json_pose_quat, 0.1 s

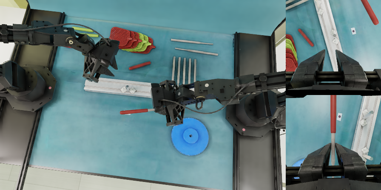R -57 -70 138, -12 53 -84, 97 25 2, 8. L 55 103 176, -11 -54 -84, -96 26 -4, 20. Camera -239 -27 897, 29 2 -96, 11 -99 1
{"right": {"position": [-0.057, -0.070, 0.138], "rotation": [0.219, -0.587, -0.758, -0.181], "gripper": 0.008}, "left": {"position": [0.055, 0.103, 0.176], "rotation": [0.215, 0.576, -0.765, 0.191], "gripper": 0.020}}

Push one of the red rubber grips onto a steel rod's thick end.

{"right": {"position": [-0.066, -0.065, 0.129], "rotation": [0.231, -0.547, -0.787, -0.166], "gripper": 0.000}, "left": {"position": [0.077, 0.135, 0.164], "rotation": [0.222, 0.550, -0.785, 0.177], "gripper": 0.019}}
